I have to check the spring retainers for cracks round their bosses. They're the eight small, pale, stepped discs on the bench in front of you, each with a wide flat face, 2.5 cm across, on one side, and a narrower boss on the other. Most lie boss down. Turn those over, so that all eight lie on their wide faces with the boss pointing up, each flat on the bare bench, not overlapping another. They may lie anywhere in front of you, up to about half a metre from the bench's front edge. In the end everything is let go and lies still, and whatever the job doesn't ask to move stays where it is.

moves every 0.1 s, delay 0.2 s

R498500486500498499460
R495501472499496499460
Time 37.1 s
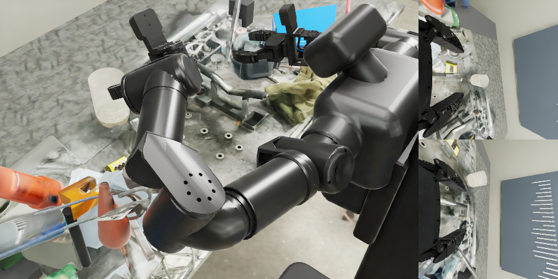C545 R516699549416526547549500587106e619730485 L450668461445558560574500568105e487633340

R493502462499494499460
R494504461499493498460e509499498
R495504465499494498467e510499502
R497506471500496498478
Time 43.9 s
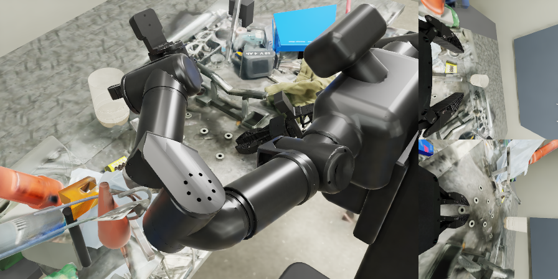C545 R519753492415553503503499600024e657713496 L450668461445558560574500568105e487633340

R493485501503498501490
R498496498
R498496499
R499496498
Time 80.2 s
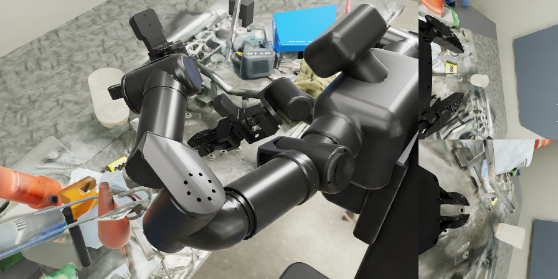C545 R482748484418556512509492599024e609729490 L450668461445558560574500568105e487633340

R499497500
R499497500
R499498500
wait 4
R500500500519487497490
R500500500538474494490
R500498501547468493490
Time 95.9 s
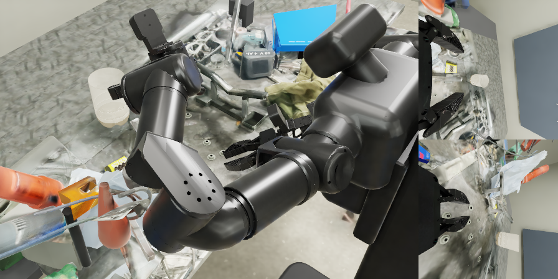C545 R507748472409541493493500600036e649720491 L450668461445558560574500568105e487633340

R483495497500499502500
R485496498
R488497500501499501500
R489496500
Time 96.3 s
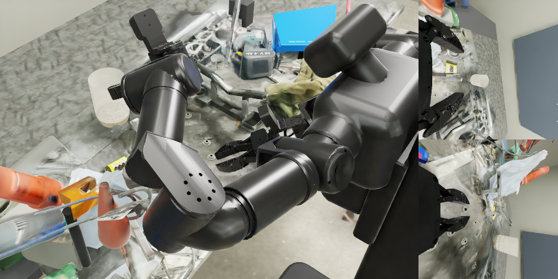C545 R501748470409541491491501600036e643723491 L450668461445558560574500568105e487633340

R490496500
R491496500500499501500
R491497500
R492496501
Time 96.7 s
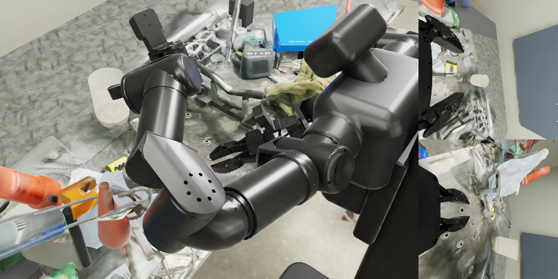C545 R498748468409541489489501599036e639725491 L450668461445558560574500568105e487633340

R495496501
R497497502
R497497503
R497497503
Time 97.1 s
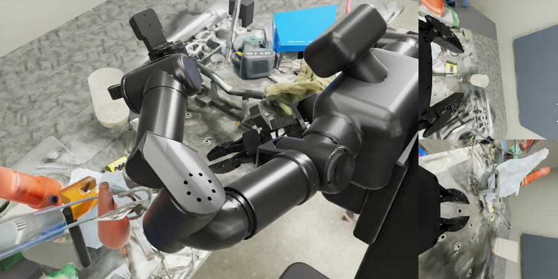C545 R497747468409541489488501599036e637725491 L450668461445558560574500568105e487633340

R498497502
R499498502
R499498501
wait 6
R499508500
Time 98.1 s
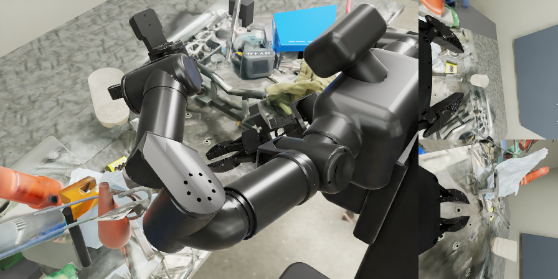C545 R496747469409540490489500599036e637725491 L450668461445558560574500568105e487633340

R498516500
R500521498
R501519497
R501514497
R502510497
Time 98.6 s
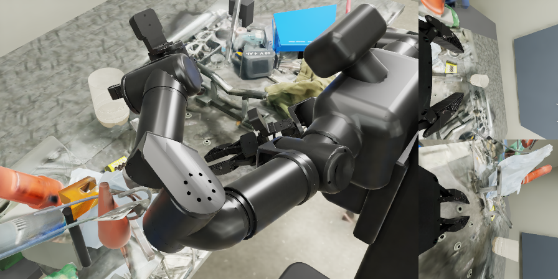C545 R495752469409540490489500599036e637725491 L450668461445558560574500568105e487633340

R502505497500499500475
R502504497500499499475
R502505498500499499481
R502505498500499499489
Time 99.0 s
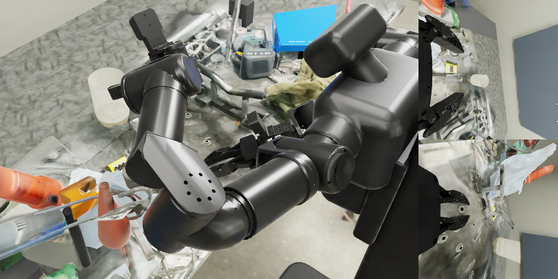C545 R495753469409539490489500599024e637725491 L450668461445558560574500568105e487633340

R502505498500499499489
R502504499500500499489
R501497499500500494490
R501490499501500489490
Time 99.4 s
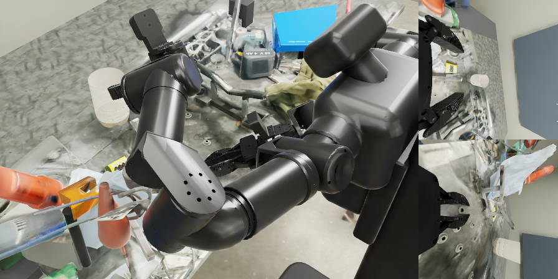C545 R495753469409539490489500599024e635726491 L450668461445558560574500568105e487633340

R499482500506497489490
R496476501511494491490
R493478501508496497490
R493485499502498502490
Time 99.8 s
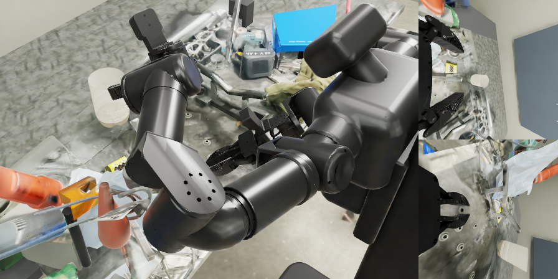C545 R497751469418557490484494599024e628727492 L450668461445558560574500568105e487633340

R498496499
R499497500
R499497500
R499497500
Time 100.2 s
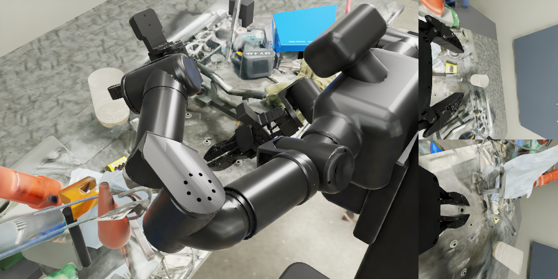C545 R495748469418556490483492598024e623728494 L450668461445558560574500568105e487633340

R499497500
R499498500
hold
hold
hold
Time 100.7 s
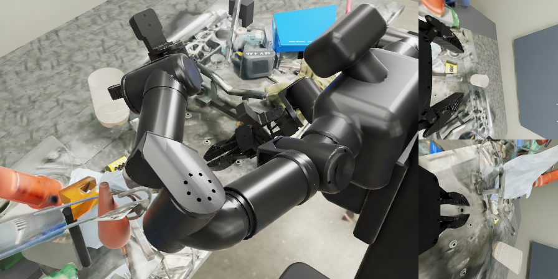C545 R495747469417556490483492598024e621725500 L450668461445558560574500568105e487633340

hold
R500499500519487502490
R500499500539474504490
R500499499547468506490
R500500497546467505490
R501502498547468504490
R501502500547468505490
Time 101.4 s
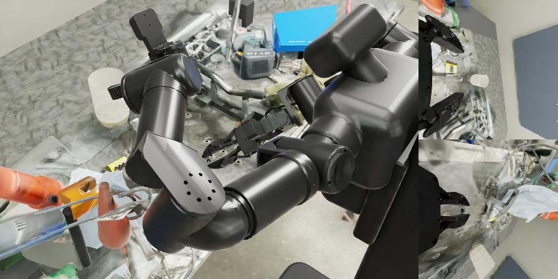C545 R495746469417555489452439563024e609711522 L450668461445558560574500568105e487633340

R502503500547468505490
R502504503548469505490
R502504502548468505490
R501504505548468505490
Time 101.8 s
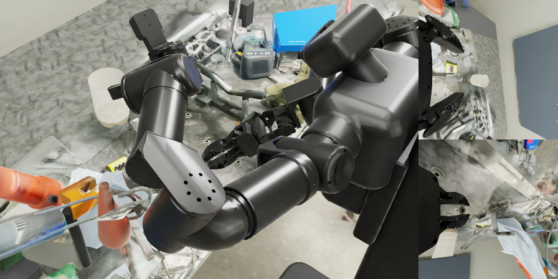C545 R495746467417555489446416488024e586684535 L450668461445558560574500568105e487633340

R500503507549469505490
R500502507549469505490
R500501506548469506490e454445451
R499501508548469506490e484465477
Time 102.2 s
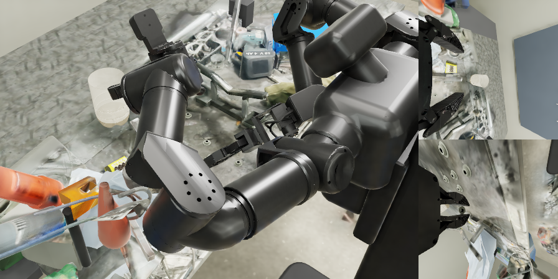C545 R495747467418556488474446420024e562658528 L450668461445558560574500568105e487633340

R499510510534479504490
R495510509518490503490
R499511501510493501490e502507503
R500510500506495501490e505509508
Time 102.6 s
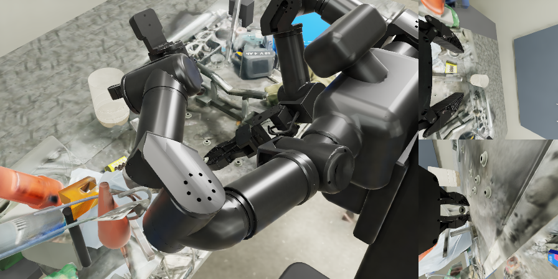C545 R495749469418556490506490401024e554647519 L450668461445558560574500568105e487633340

R499508501504497501490
R499508500503498500490
R500507499503498500490e507510510
R501507500e512514516
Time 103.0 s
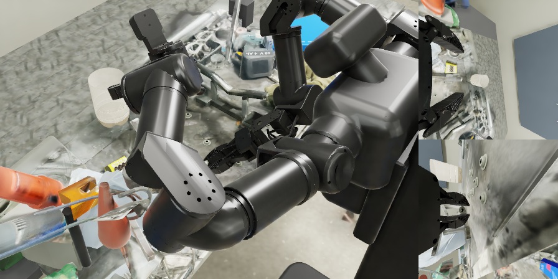C545 R495752469418556489511498401024e555649521 L450668461445558560574500568105e487633340

R499505501
R499503499499500501514
R499503499500500500514e511511513
R500502500500500500511e511509512
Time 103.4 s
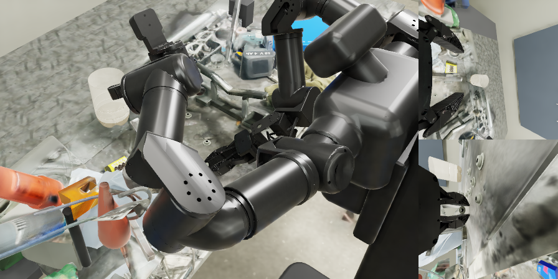C545 R495754468418556489513499401025e557652524 L450668461445558560574500568105e487633340

R499501502
hold
hold
hold
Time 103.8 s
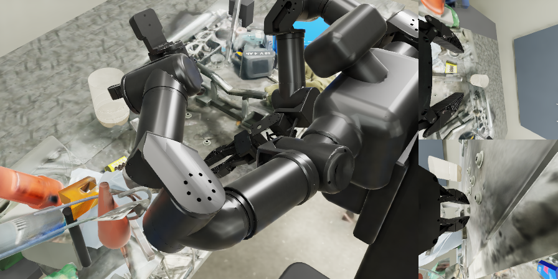C545 R495754468418556489512499401036e559654526 L450668461445558560574500568105e487633340

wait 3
R502491500
R504481500
R506468500e520482517
R509462501e527479521
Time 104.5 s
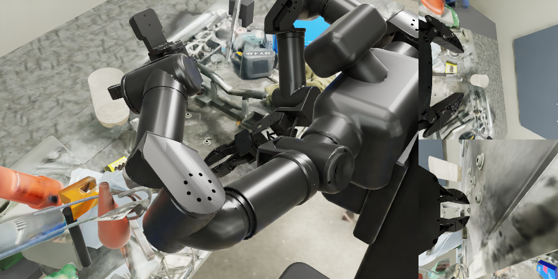C545 R496751468418557489513499401036e562651528 L450668461445558560574500568105e487633340

R510460501
R512463501
R507478501
R502492501e507497504
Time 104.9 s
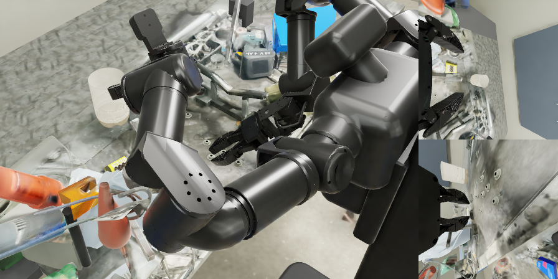C545 R501738469418556489513499401036e568644533 L450668461445558560574500568105e487633340

Re504502503
R499498499
R499498499
R500498499
